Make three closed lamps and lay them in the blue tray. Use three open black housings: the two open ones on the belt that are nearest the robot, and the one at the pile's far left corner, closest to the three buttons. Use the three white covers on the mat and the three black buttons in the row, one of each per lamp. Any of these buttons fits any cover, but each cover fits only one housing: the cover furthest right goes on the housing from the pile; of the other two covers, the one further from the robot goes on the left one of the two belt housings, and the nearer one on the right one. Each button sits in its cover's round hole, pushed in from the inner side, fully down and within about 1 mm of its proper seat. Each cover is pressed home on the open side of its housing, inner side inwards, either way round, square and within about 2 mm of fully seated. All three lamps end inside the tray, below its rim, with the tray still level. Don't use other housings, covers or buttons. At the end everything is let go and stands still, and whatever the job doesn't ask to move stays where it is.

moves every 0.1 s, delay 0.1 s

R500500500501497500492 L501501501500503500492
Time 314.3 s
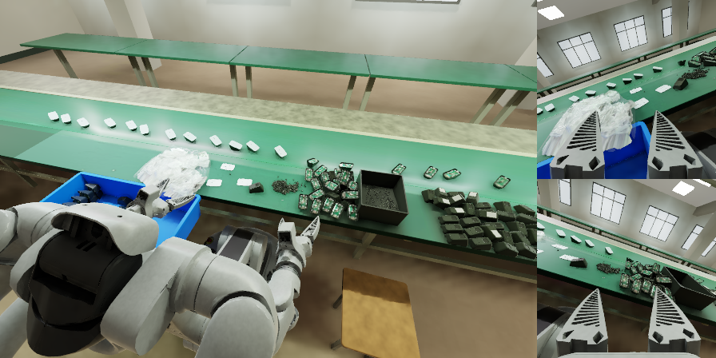C546 R532667357527535590594469484119e450629218 L411666395532535588586529457119e350626243

R500500501501494500492 L501502501500506501492
R501500503502489500484e536523488 L504503503501512501484
R501499504504484500484e551530486 L506504503501516501484
R497500514501482497484 L506505505501519501484
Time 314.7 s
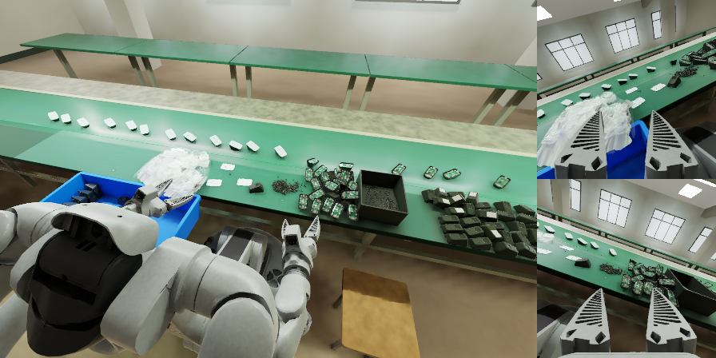C546 R533667356520533592595470491105e455633216 L411667395539536585581529450105e348626244

R497499523499483495484 L507504505502520502484
R497496532497487493484 L507503506502518502484
R497497538495490490484 L508502506501515502484
R495496536494492490484 L507502506501513502484
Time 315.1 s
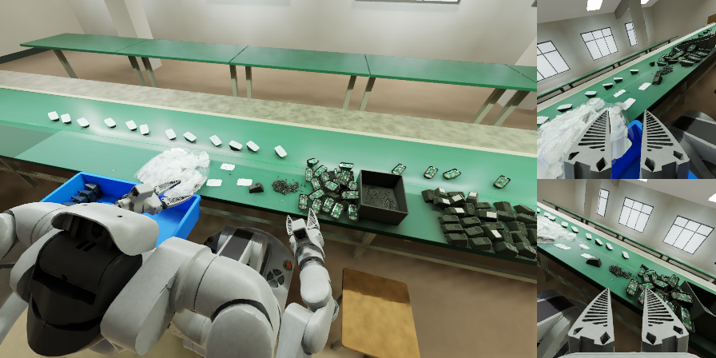C546 R532669365500536593592464514072e479649219 L413670396560537571563532430072e339629255

R495494536494492490484 L513500507501512505484
R495494538494492490484 L518500508501511507484
R496494538495493490484 L520499509500510507484
R499495538494493489484 L523500511500509509484
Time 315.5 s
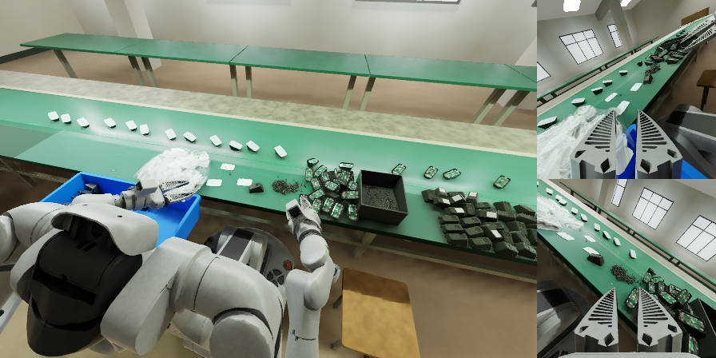C546 R530668379495545589585454527044e502659232 L418670398568541561549536421043e331632268

R499496539494493489484 L527499512500509511484
R501494538494494489484 L529497511500509512484
R501494538494494489490 L528497512501509512485
R503493539494493488500 L528496513501509512492
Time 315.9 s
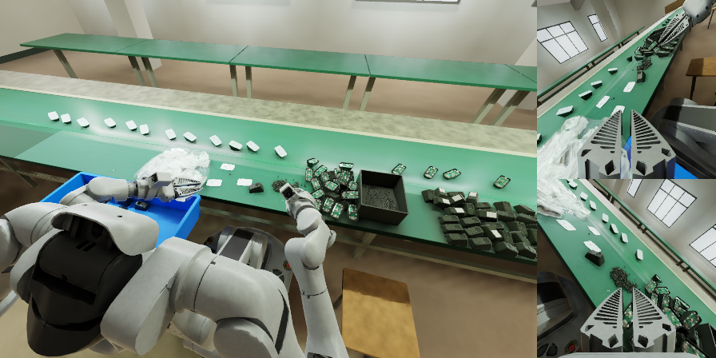C546 R527669393493554584575447540019e525660251 L428671402568552552534540415015e325633289

R505491539495494488500 L527496513501508511500
R506490539495494488500 L527494514501508511500
R505490540495494488500 L527494514501509512500
R507487541496495489500 L524493517501508512500
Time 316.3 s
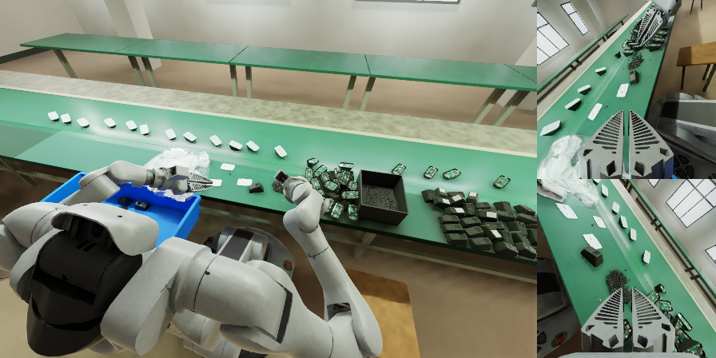C546 R525670407492564577562443554017e542653273 L439672405565563543517542411009e323629316

R507486541496495488500 L525492519502508512500
R506487542495494488500 L527490522502509512500
R507485537497495490500 L522485524503507510500
R507485532499493489500 L524481527504507511500
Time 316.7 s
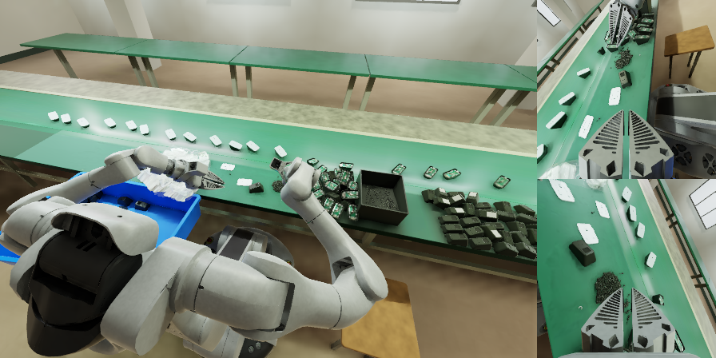C546 R525670420496571570548440564017e549643293 L450675408559574532498541409009e330619344

R501493525498491487500e511474524 L530483526503508512500
R501495518499493489500e511477517 L527479527504507509500e537474552
R506491515501492489500 L531476528505508510500e543470550
R504499511500489486500 L534482525504510512500
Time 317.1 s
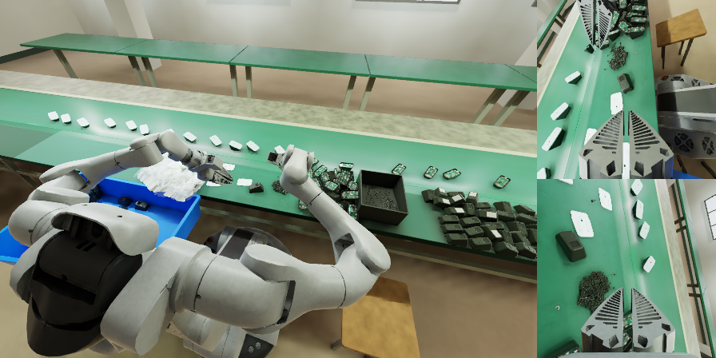C546 R525668429499574568531436570017e552635302 L459675413549583526481539410009e343610365

R504501506500492490500 L526480520504507507500
R503500506500492490500e509485503 L519480516508507505500
R504503508499490486500e509483504 L514492509510509508500e520472515
R505501511500488484500 L511493506513511508500e514470512
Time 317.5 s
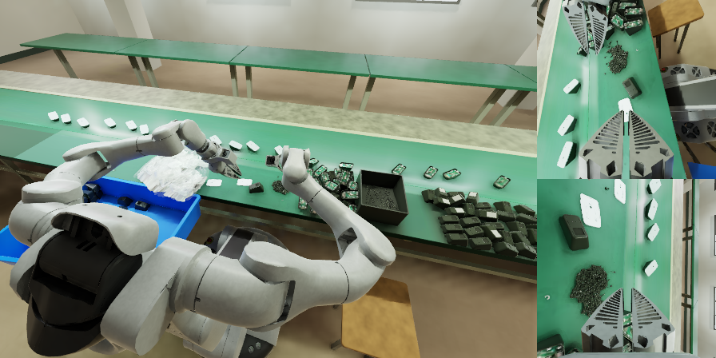C546 R526670431502574567514433573017e555631302 L466672418542587526469540414009e355602376

R505499512500487484500 L506486509517511506500
R503504510499487484500 L503488507517511506500
R503504510499487484500 L502492504516511506500
R502504507498487485500e505485505 L501493503516511507500
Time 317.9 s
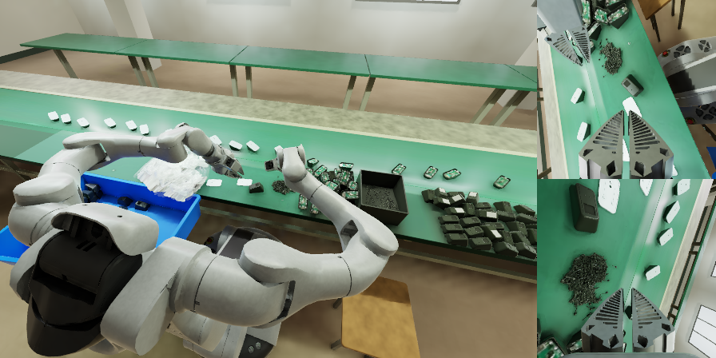C546 R527671436507574567483435574017e557626305 L469671420536585538450552431009e360592380

R502503505497486486500e506483505 L501494502516511507500e506481503
R506497505496485488500 L502493503516512507500e507480503
R507499502494484489500 L504488506517512506500
R506503498492484490500 L504490504517511506500
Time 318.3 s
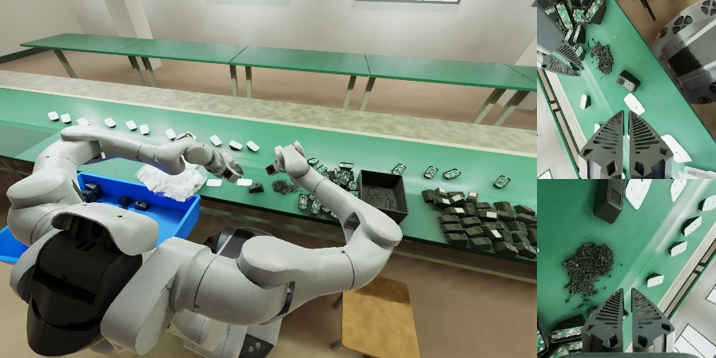C546 R527673438507576564457444571017e558621307 L468671421534579550434559452009e362587381

R506503496491484491500 L503493501516511506500
R506503496491484491500 L503494501516511507500
R505502497491484491500 L502494502516511507500e512486504
R503503497491484491500e498479516 L503494501516512507500e513485503
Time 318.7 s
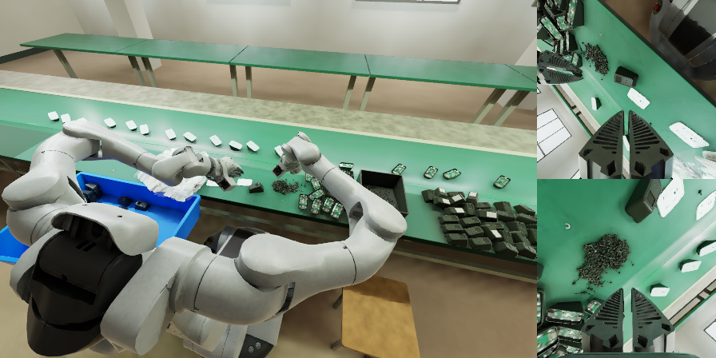C546 R529675437504583556435460565017e559615310 L468670422535570562423559476009e365585382

R503502497492484491500e497479518 L505489504517512506500
R504496500493483491500 L505491503516511506500
R503499499492483491500 L503495502514510506500
R502502498492484491500 L502496502510507505500
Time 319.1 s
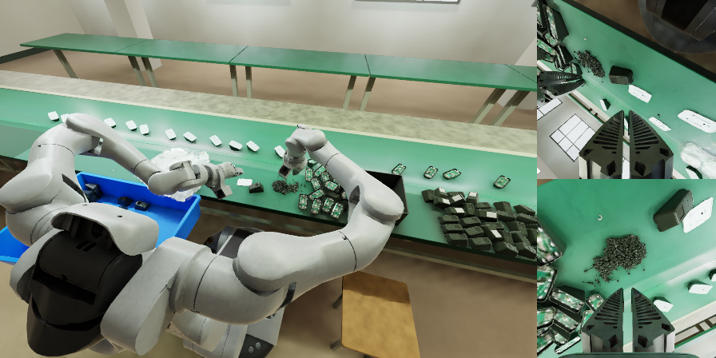C546 R531677435503589546418476552017e558608316 L469668423540559570416554502009e370581383

R501501499493486492500 L501497502507504503500e509493502
R502500500495490494500 L501497501504503502500
R502500500495490494500e492484515 L502496502
R503502498494488493500e490483517 L502497501
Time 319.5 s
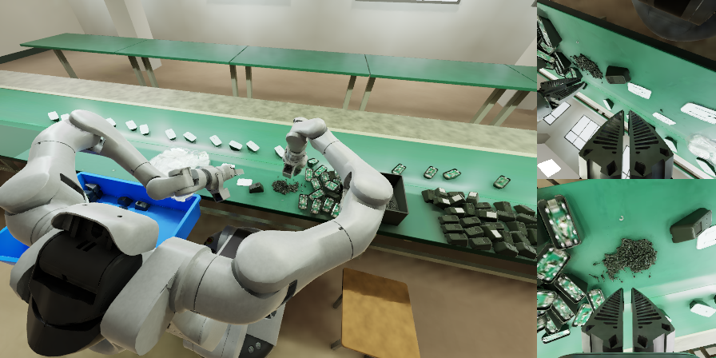C546 R531679434505593538408489538017e554604323 L469668423542555572414550511009e372580384

R502496502496490494500
R501498501497493496500
R501501499497494496500
R502501500498496497500 Le505496501
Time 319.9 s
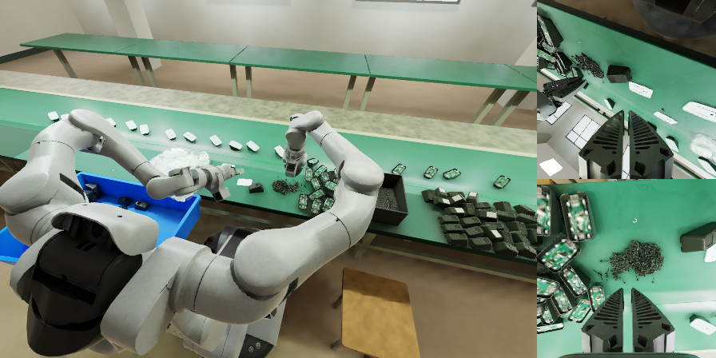C546 R532679434507594533404497527017e551600328 L469667423542555572414550512009e372579384

Le505496501
L501497501
hold
hold
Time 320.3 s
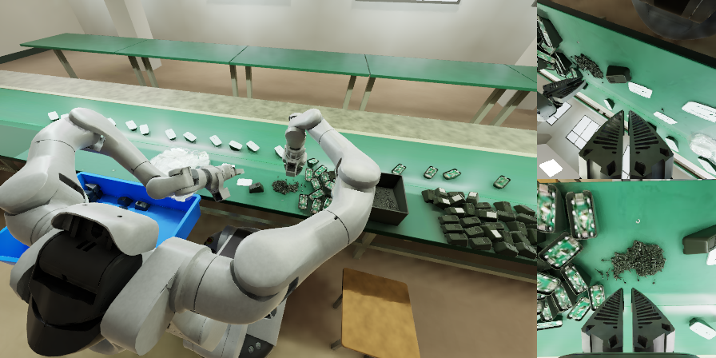C546 R532679434507594532403499525017e549600329 L469667423542555572414550512009e373578384

hold
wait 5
R500501500
R501502500500499500500
R502505501500497500500
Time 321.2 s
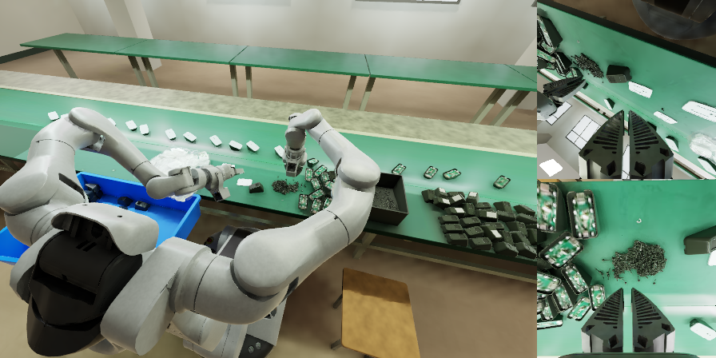C546 R532679434508594532403499525017e549600330 L469667424542555572414550512009e373578384

R502506501500496500500
R502508501500496501500
R502508501499496501500
R502507501499497500500
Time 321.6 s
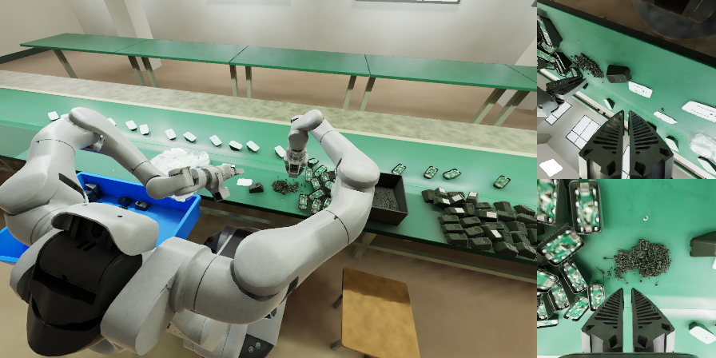C546 R533681435506594533402499520017e549600330 L469667424542555572414550512009e373578384

R500506501500497500500
R499507500
R499507499
R500506500
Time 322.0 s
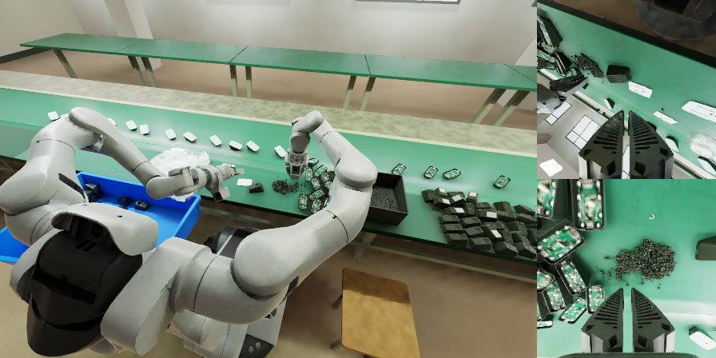C546 R533684435505594532401500516017e548601330 L469667424542555572414550512009e373578384

R500505500
R500504501
R500504501
R500503501
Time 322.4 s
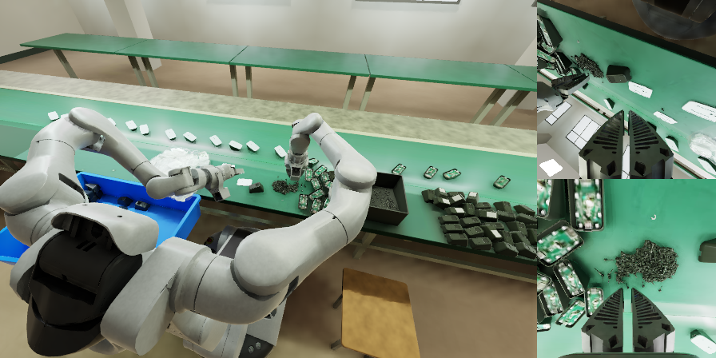C546 R534685435505595532401500516017e548602330 L469667424542555572414550512009e373578384

R499503501
R499503501
R500503501
R500503500
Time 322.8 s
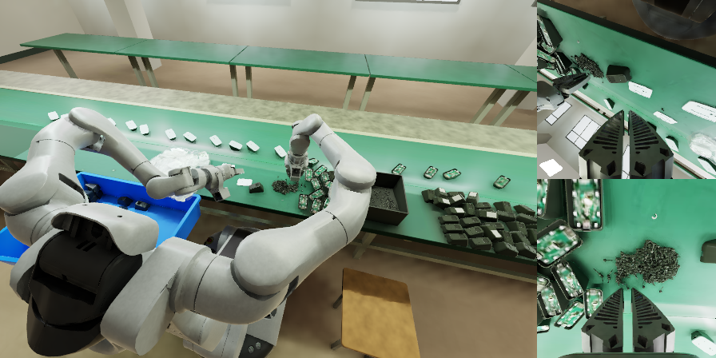C546 R534686435505594532401500516017e548602330 L469667424542555572414550512009e373578384

R499503500
R499503500
R500502500
R500502500
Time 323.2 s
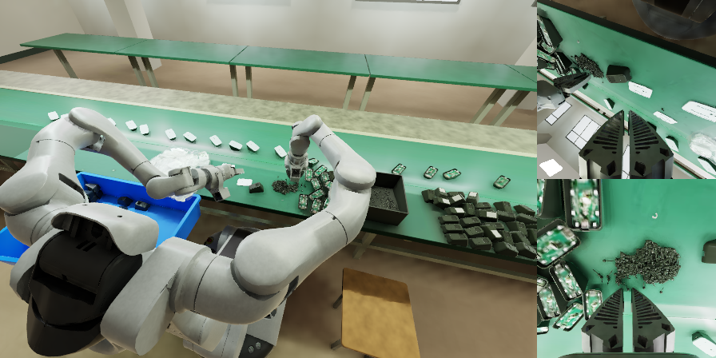C546 R533687435505594532401499516017e548602330 L469667424542555572414550512009e373578384

R500503500
R500502500
R500502500
R500502500
R500502500
R500502500
R500502500
R500502500
R500502500
R500502500
R500502500
R500502500
R500502500
R500502500
R500502500
R500502500
R499501500500500500495
R499500500500500500495
R499500500500500500495
R499500500500500500495
R499501500500500500495
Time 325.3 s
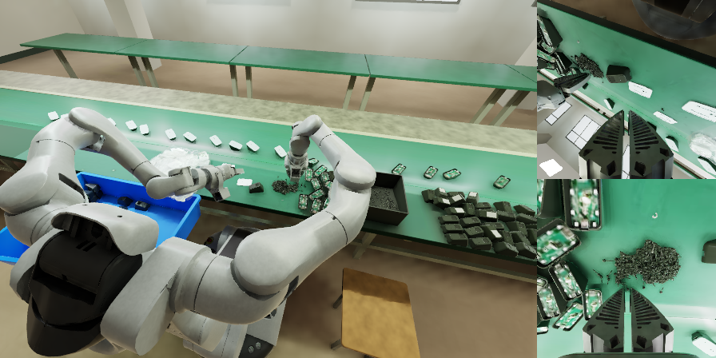C546 R533687435505594532401499516008e548602330 L469667424542555572414550512009e373578384

R499501500500500500495
R499497500
R499493500
R498486500
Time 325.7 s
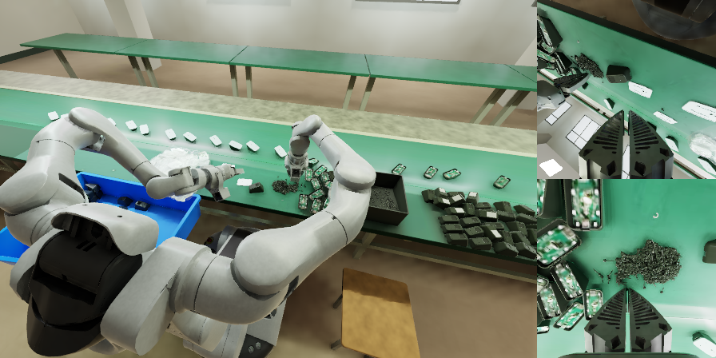C546 R534687435505594532401500516003e548602330 L469667424542555572414550512009e373578384

R498481500500500501507
R498482501
R500485502
R500491502
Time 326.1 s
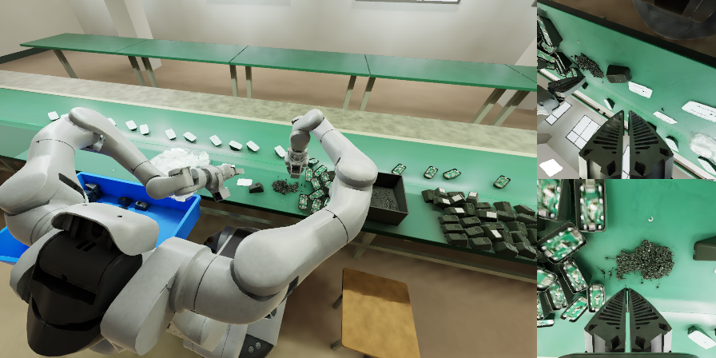C546 R533682435505595532401500516003e548600330 L469667424542555572414550512009e373578384

R499495501
R498496501
R497497501
R497497501
R498497501
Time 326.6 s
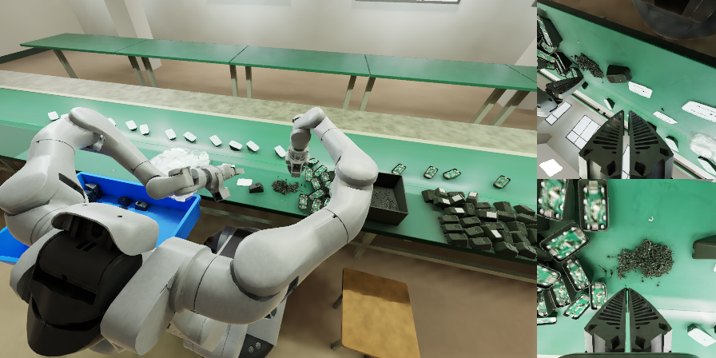C546 R534680435505595532401500516003e548599331 L469667424542555572414550512009e373578384

R498498501
hold
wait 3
R497499499501498499500 L499498499499502500500
R495498498502496497500 L498497498499505501500
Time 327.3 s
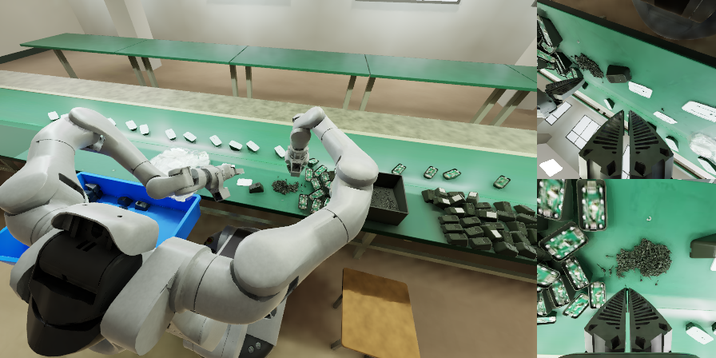C546 R533680435504595532401499516003e549599330 L469667423542555572414550512009e371578383

R492496497504491494500 L494493498497510502500
R488495496505488492500 L492489497495513502500
R483494494505485491500 L490482499495515502500
R483494494505485490500 L490481499495516502500
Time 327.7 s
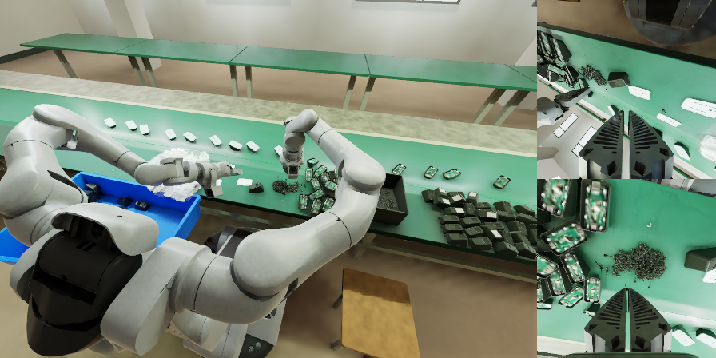C546 R527678434507592538400507502003e551599327 L468666421551561561416549522009e356571376

R482494494505484491500 L490480501495516502500
R482494494506484491500 L489480501496516502500
R482495493506484490500 L489481500496516502500
R481496492505484490500 L489483499495516502500
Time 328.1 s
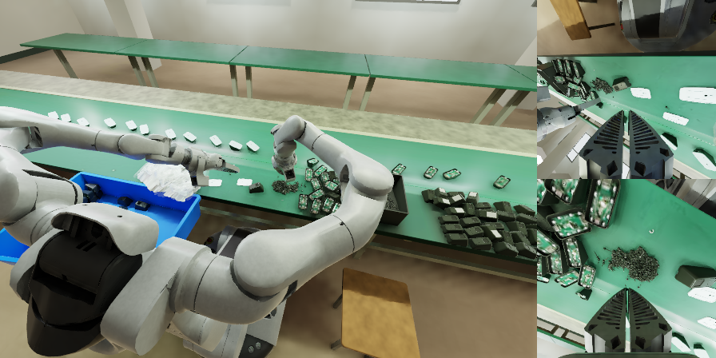C546 R520674431510587548404521481003e554599324 L465660418562567542421549538009e340564363

R481496492505484491500 L489484499494517503500
R481496492505484491500 L489484498494517503500e510476499
R481496492505484490500 L489486497495517503500
R481496492505484490500 L489487496495517504500
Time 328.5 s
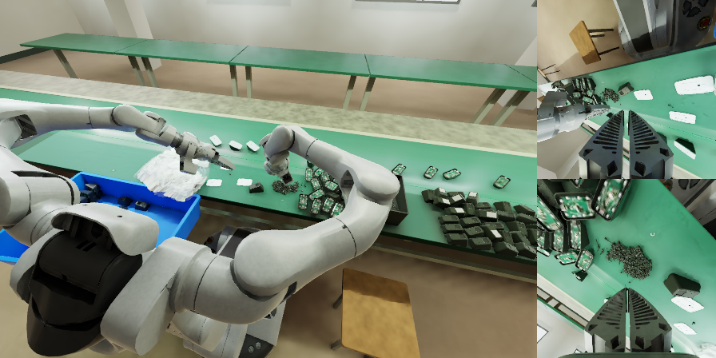C546 R511671429510582557414536463003e556599322 L461654417567571520431551552009e341558360

R481497491504484490500 L489488497495517504500
R481498490504484490500e504493495 L489490496495517504500
R481497491505484490500e505491494 L488493494494517505500
R480491495506484491500 L488493494493517505500
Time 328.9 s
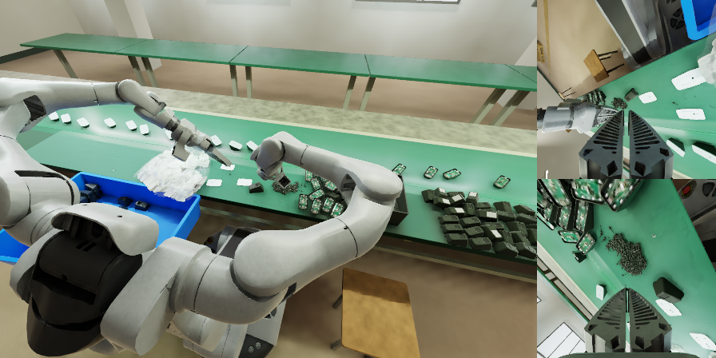C546 R503670425507577564430550448003e557598320 L458648415567574498444553564009e350550364

R480491495506484491500 L489493494493517504500
R482495492505484491500 L489495494494516504500
R481496491505484491500 L492498495495511503500
R481495491505484490500e503486496 L495499497497507503500
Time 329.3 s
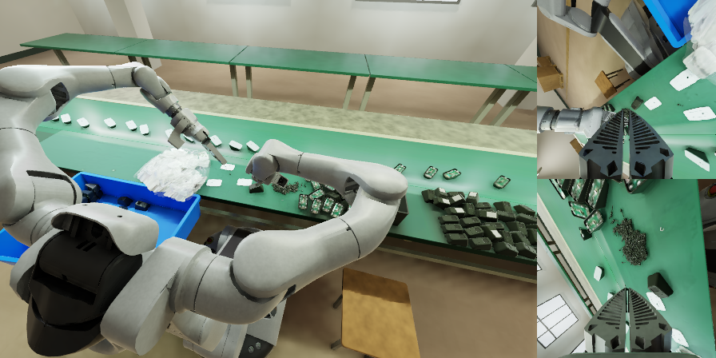C546 R494666423501570571450562439003e559596318 L455644413561576477457556571009e363547370

R479493490505484490500e502482498 L497501499498503502500
R474486494506484491500
R472487492506483491500 L498502500
R472490489505483491500 L498502500
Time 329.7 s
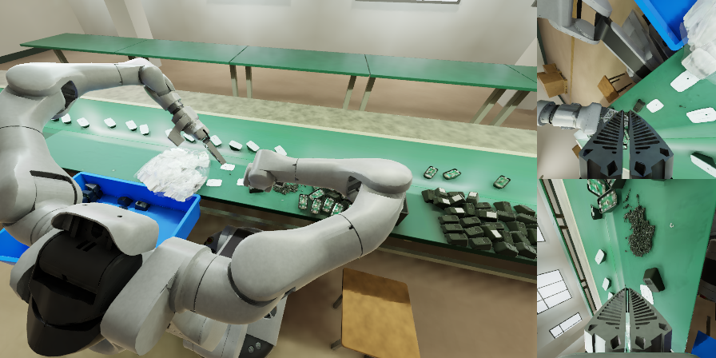C546 R486664419494565576474572436003e560591317 L455643412559576473460557571009e368547372

R471489489505483491500 L498502500
R471488490505483491500
R471488489505483491500e497473502
R471487489505483491500e496471503
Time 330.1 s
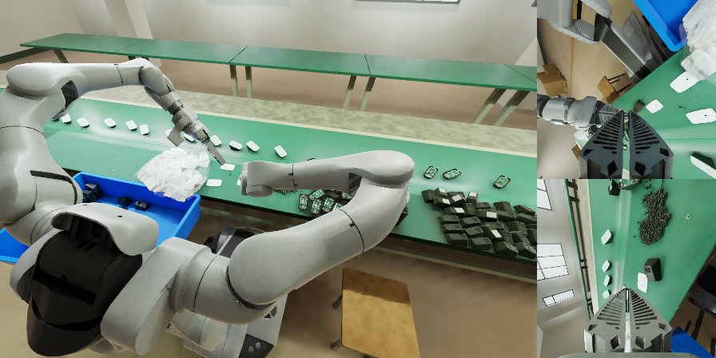C546 R476661414484562577498578437003e560584317 L454644412559576472459557571009e368547372

R470485490506483491500
R470487490506483491500
R472489489505484491500 Le504496499
R475490490504486492500 Le504495499
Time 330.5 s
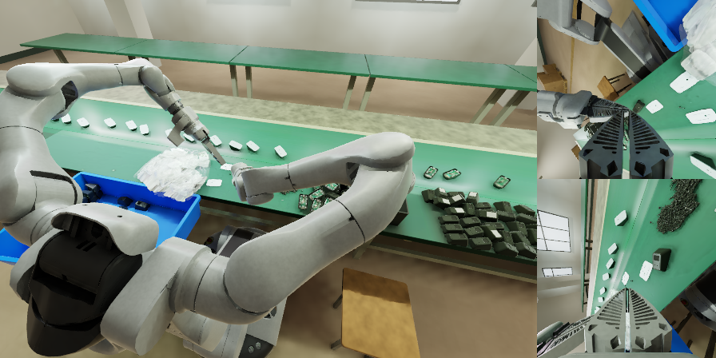C546 R465656409474558577521581446003e558574317 L454644412558576472459557571009e368547372

R481493493503489494500 L503496501
R485495494503491496500 L502497500
R487496494503492496500
R488497494502493496500
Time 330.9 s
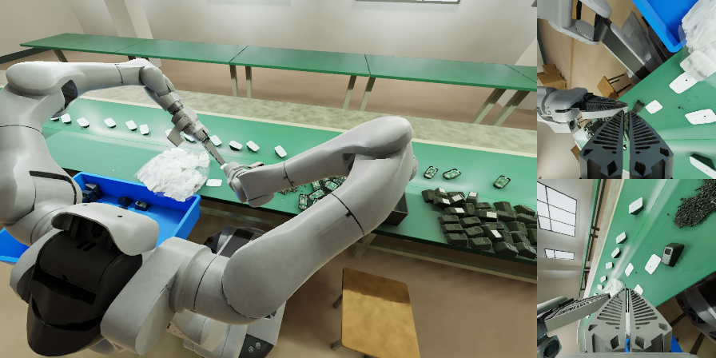C546 R458653407468557576535582454003e556566318 L454644412559576473459557571009e368546371

R490498495501494497500e493483501
R492499495501495497500e493483501
R495498498501497498500
R496500498500497498500
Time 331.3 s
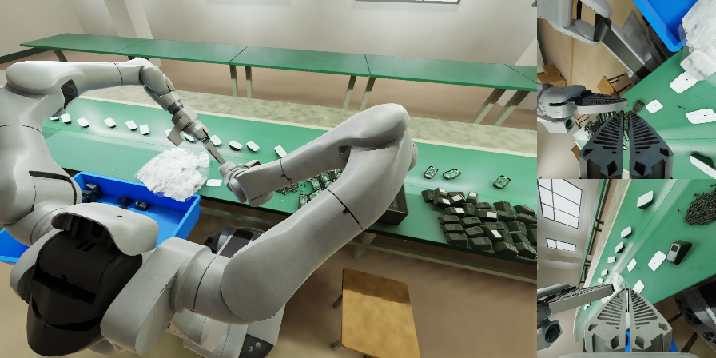C546 R454652405465556575541581459003e554561318 L454644412559576473459557571009e369546371

R496501497500497498500
R496499498501497498500
R496500498501497498500
R497501498e494488501
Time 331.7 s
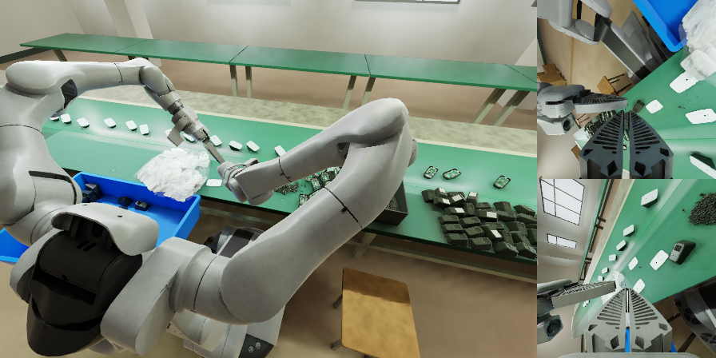C546 R453651404463556574544581461003e552559318 L454644412559576473459557571009e369546371

R499502498e495490500
hold
R501502500
R501503500
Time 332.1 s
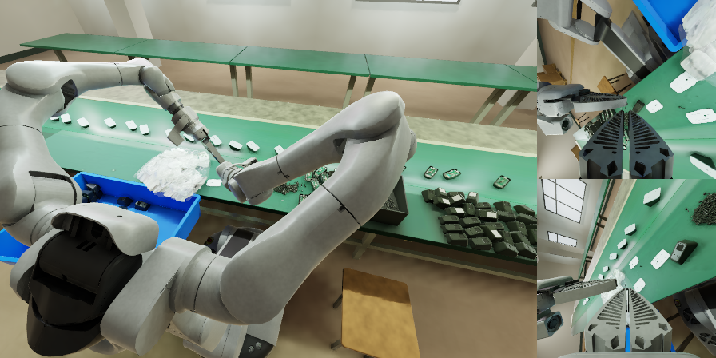C546 R452651404463556574546580462003e551556319 L454644412559576473459557571010e369546371

R501503500
R501502499
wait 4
L502502500
L503504499
